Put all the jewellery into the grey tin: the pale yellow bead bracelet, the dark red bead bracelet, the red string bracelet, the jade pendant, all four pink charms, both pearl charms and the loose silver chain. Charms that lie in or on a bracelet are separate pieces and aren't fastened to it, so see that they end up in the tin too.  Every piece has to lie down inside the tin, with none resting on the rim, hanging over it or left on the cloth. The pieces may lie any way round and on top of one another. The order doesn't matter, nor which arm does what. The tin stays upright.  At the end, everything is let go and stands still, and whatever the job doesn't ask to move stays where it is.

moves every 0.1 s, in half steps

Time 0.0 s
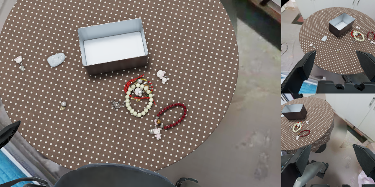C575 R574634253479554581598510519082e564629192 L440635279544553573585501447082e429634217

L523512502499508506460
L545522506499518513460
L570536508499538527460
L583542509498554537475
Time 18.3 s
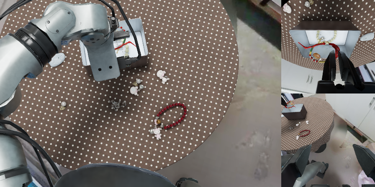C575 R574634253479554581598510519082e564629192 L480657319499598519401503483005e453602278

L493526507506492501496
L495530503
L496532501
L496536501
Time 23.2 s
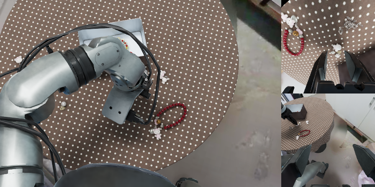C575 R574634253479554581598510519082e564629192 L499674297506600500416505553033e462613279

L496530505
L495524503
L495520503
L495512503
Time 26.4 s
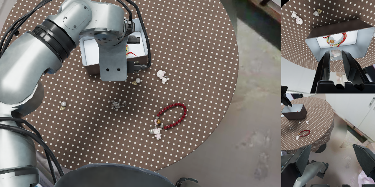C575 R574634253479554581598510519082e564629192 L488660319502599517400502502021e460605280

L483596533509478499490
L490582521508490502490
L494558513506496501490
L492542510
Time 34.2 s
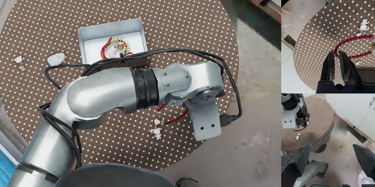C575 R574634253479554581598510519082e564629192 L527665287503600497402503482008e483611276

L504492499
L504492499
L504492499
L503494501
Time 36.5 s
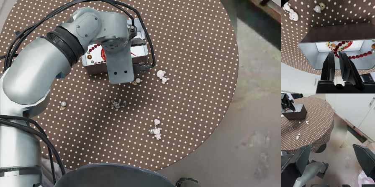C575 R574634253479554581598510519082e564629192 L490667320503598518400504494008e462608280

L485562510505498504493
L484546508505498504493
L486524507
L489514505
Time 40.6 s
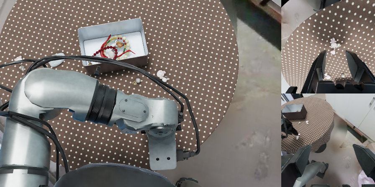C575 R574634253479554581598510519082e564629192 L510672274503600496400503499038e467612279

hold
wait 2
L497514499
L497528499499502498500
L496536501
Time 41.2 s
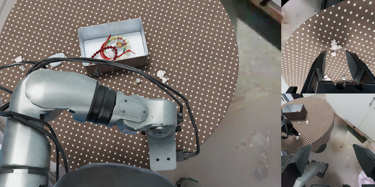C575 R574634253479554581598510519082e564629192 L511674273505600495400505499038e467613279

L495536503
L495528503
L497524502
L497516502
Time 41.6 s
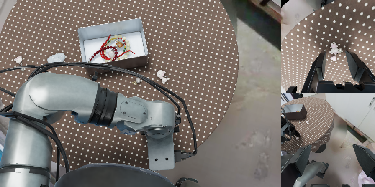C575 R574634253479554581598510519082e564629192 L511678273505600495400505499038e467615279

L497510502
L497506502
L496506501
L496506501
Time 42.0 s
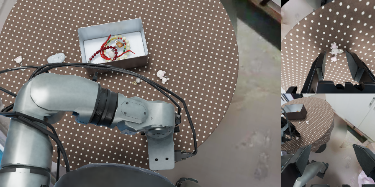C575 R574634253479554581598510519082e564629192 L511678274505600495400505499038e467615278

L496504501
L496504501
hold
hold
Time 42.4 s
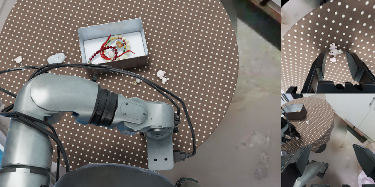C575 R574634253479554581598510519082e564629192 L510679273504600495400504499038e467615278

hold
hold
L500500500501500502462
L500500500501500502462
L503500501500500500476
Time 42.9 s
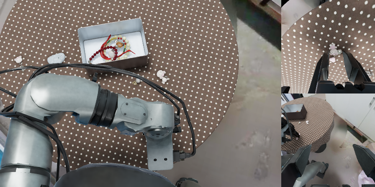C575 R574634253479554581598510519082e564629192 L510679274503600495400503499025e467615278

L502500499500500500476
L502500499500500500476
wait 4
L498474504
L497450509
L485418534504498499490
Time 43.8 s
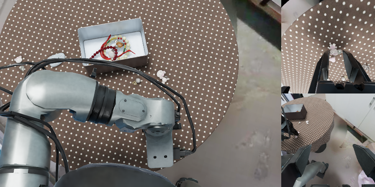C575 R574634253479554581598510519082e564629192 L509674276503600497400503499025e466612279

L475402560507496500490
L461410589513494501490
L455426605514496500490
L449438621517494501490
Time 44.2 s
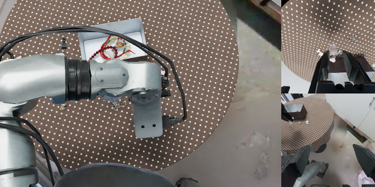C575 R574634253479554581598510519082e564629192 L502660292502600506400503495025e459602280

L447440627520494501490
L447450629520492501490
L445458630520492501490
L453494606516494502490
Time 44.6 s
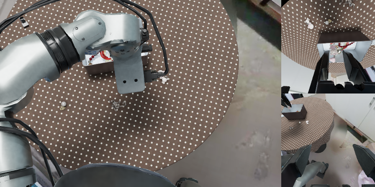C575 R574634253479554581598510519082e564629192 L493653313501599516400503492025e459600279

L461524582513496501490
L472552548507496503490
L477560527504496502490
L486566514
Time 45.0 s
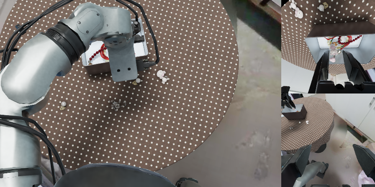C575 R574634253479554581598510519082e564629192 L491663320501598519400503492025e463605280

L488570511
L491556511504496502490
L487540513505496504490
L489516512505496504490
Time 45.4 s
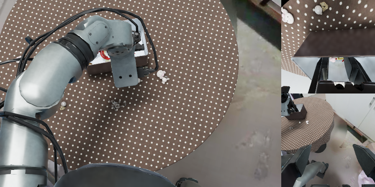C575 R574634253479554581598510519082e564629192 L491673321502598520400504492025e466610279

L487506509
L487506502501498504514
L486506500499498503510
L486506500501498504507
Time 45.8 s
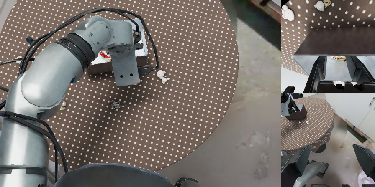C575 R574634253479554581598510519082e564629192 L491673321503598521401505491034e466611279

L484506498
L486506500
L487504499
L490504499
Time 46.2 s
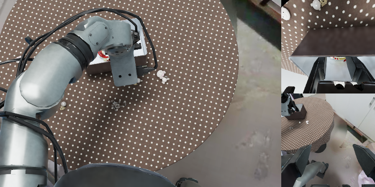C575 R574634253479554581598510519082e564629192 L490673322501598521400503491034e466611279

L494504499
hold
hold
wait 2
L499478498
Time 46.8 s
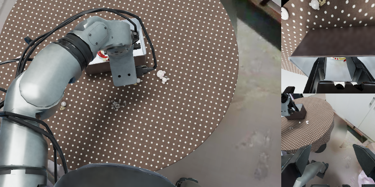C575 R574634253479554581598510519082e564629192 L489673322500598521400502490034e465610279

L499454498
L514412486493516497500
L538376477489532491500
L561392440483550492491
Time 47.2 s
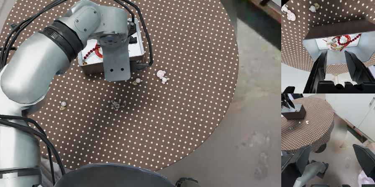C575 R574634253479554581598510519082e564629192 L488659319498599517400498500032e463604280

L576428408477558494491
L573482411479554494495
L563516429483544492500
L543530459490530492500
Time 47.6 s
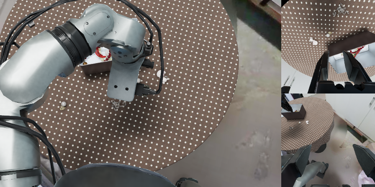C575 R574634253479554581598510519082e564629192 L497659305501600503404500529026e463602280

L529528483496520493500e513528501
L521522498500510493500e510526501
L519516504503504493500
L517520508504502492500
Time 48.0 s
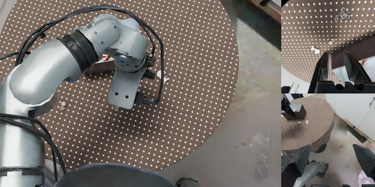C575 R574634253479554581598510519082e564629192 L498666303501600500406501535026e465607280

L518532505503500493500
L516532506503500493500
L517524508504500492500
L516508509506500494500
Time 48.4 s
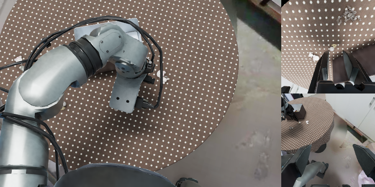C575 R574634253479554581598510519082e564629192 L498673303502600500406502535026e466611279

L516496506504500495500
L516488506503500493500
L515488504501500494500
L517488503501502494500
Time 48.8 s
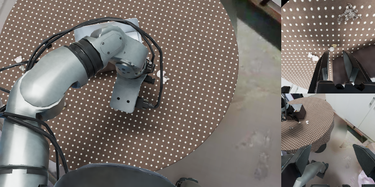C575 R574634253479554581598510519082e564629192 L498673303502600501406501535026e466611279

L515488504
L514490503
L509492503
L507494503
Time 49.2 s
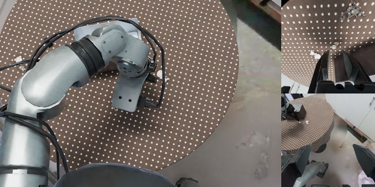C575 R574634253479554581598510519082e564629192 L500672304504600502406503535026e467611279

L503496501
hold
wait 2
L501510502511494498500
L501522502520490494500
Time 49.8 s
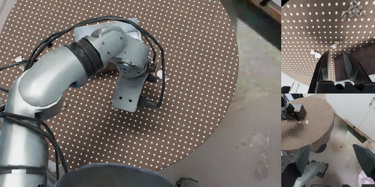C575 R574634253479554581598510519082e564629192 L499673304505600505406503533026e466611279

L504530499517494493500
L509528499509500496500
L507524500
L500522500
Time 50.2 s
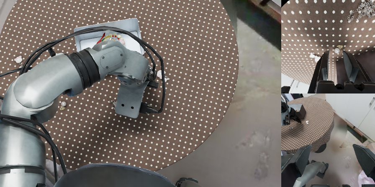C575 R574634253479554581598510519082e564629192 L501677304507599510406504533026e463614279

L496516501
L496510498
L496508498
L496506498
L496506498
L498506497
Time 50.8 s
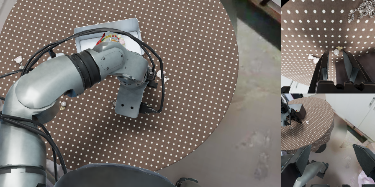C575 R574634253479554581598510519082e564629192 L501678304507599511405503533026e463614279

L498506497
L499504498
hold
hold
hold
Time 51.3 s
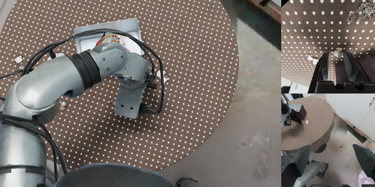C575 R574634253479554581598510519082e564629192 L500679304507599510405503533026e463615279

L500500500500500500475
L500500500500500500475
L499500498500500500488
L499500498500500500488
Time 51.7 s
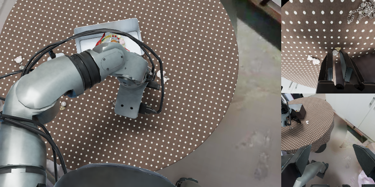C575 R574634253479554581598510519082e564629192 L500679304507599511405503533013e463615279

L500500500500498500488
hold
hold
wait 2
L500472500
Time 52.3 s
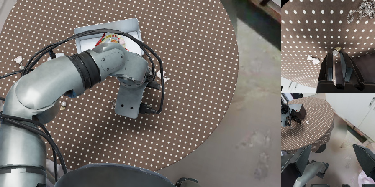C575 R574634253479554581598510519082e564629192 L500679304506599511405502532013e463614279

L500446500
L505396497499500498490
L509364496501498497490
L484362513502486496490
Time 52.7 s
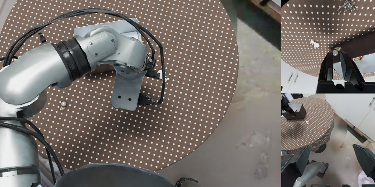C575 R574634253479554581598510519082e564629192 L498661306504599513404501528012e459606279

L458378528504478495490
L422436557506470494490
L405484573507468496490
L411546572508470497490
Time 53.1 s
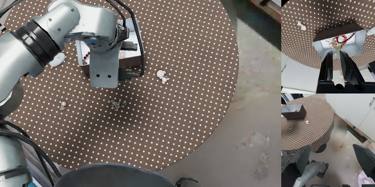C575 R574634253479554581598510519082e564629192 L485652315504599516401502510012e453601278

L426584562509476499490
L458596538509486499490
L482586524507494500490
L494562513506500501490
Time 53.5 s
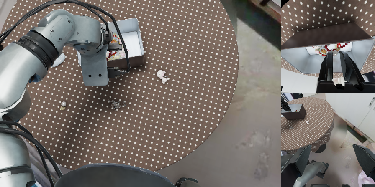C575 R574634253479554581598510519082e564629192 L479669320504598518400503502012e454609278

L493544512
L492520510
L494506506e501512497
L496498505504500502514e496508498
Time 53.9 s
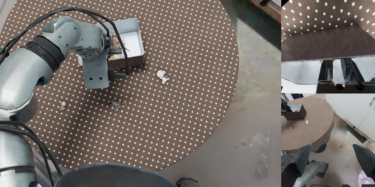C575 R574634253479554581598510519082e564629192 L478674320503598519400502501013e455612278

L499494506503500501510
L502492506503500501507
L501494504
L501496504
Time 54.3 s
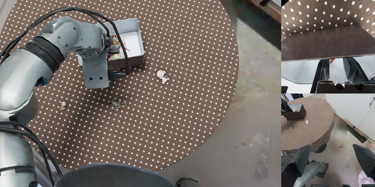C575 R574634253479554581598510519082e564629192 L478674320503598520400502501022e455613278

L499496503
hold
hold
hold
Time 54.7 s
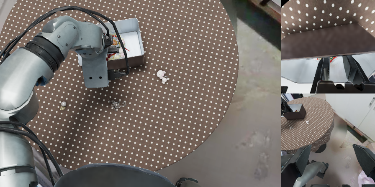C575 R574634253479554581598510519082e564629192 L477674321502598520400502501022e455612278

hold
L503476501
L503450501
L533422485499488498500
L563408472498478497500
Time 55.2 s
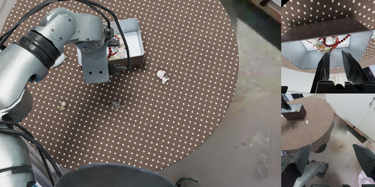C575 R574634253479554581598510519082e564629192 L479664321499598522400500497022e455609278

L604424454498466494513
L623444447497458495513
L635470439497454495508
L630480442498450497500
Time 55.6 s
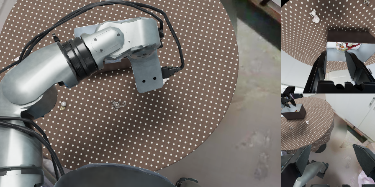C575 R574634253479554581598510519082e564629192 L502654312496597522403501476034e465608279

L601524457498456497500
L578562469499462498500
L529582493501474502500e554528483
L507584503502486503500e530526484
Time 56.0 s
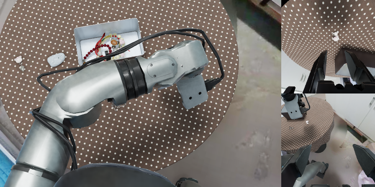C575 R574634253479554581598510519082e564629192 L516664306494598521409503459034e480613277

L489568505499494503500
L494554502
L497528499
L497514499
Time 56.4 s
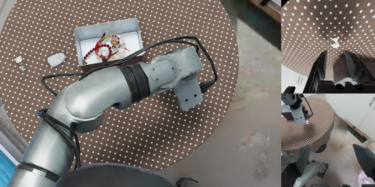C575 R574634253479554581598510519082e564629192 L516671307493598520409502458034e481615275

L499506498
L501506497
L499506498
L499506496
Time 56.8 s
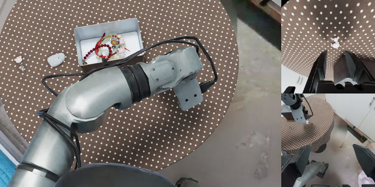C575 R574634253479554581598510519082e564629192 L516671307493598520409502458034e482616275

L498504497
hold
hold
hold
L498514501500498500500
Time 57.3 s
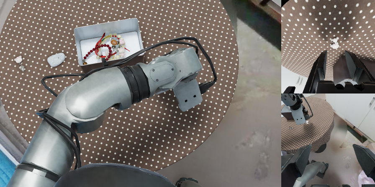C575 R574634253479554581598510519082e564629192 L515672306493598520409502458034e482616275

L497526502
L496532505
L497528507
L499522506
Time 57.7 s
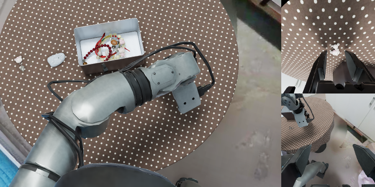C575 R574634253479554581598510519082e564629192 L515677306493598519410502457034e483618274

L498518504
L498510504
L499504503
hold
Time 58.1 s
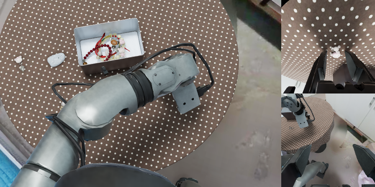C575 R574634253479554581598510519082e564629192 L515679306493598519410502457034e484619273

hold
hold
L498502501503500501466
L498502501503500501466
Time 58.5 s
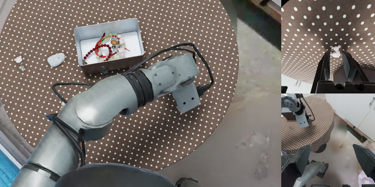C575 R574634253479554581598510519082e564629192 L515679307493598520410503457021e484619273

L497500499500500500480
L497502499498500501480
L499502498498500501480
hold
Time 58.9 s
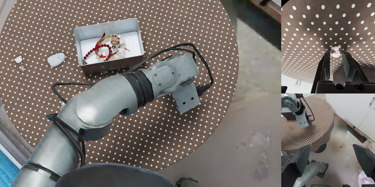C575 R574634253479554581598510519082e564629192 L515679307493598521410502457021e484619273

hold
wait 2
L499476498
L501454497
L504408499
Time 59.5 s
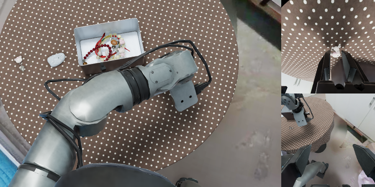C575 R574634253479554581598510519082e564629192 L514674307491598520410501457021e481617275

L511378498501498494490
L489368505498494489490
L474374508493490486490
L436418523492488481490
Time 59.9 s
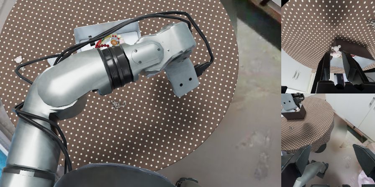C575 R574634253479554581598510519082e564629192 L508654310494598519413504451021e472607279

L409458537491486479490e405466508
L393498545493488478490e403484500
L393518545493490478490
L411546540494490480490
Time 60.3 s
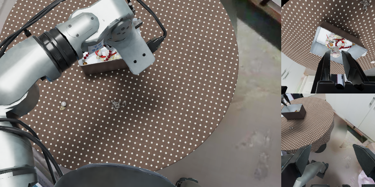C575 R574634253479554581598510519082e564629192 L487655318502599513419509442021e457605279

L425560538496490483490
L456566527499494488490
L474564522503496493490
L491548516
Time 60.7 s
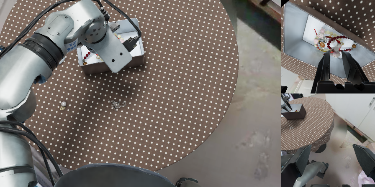C575 R574634253479554581598510519082e564629192 L480668320508599510421512439021e455611278

L496534512
L497512509
L498500508
L498494508503500498514
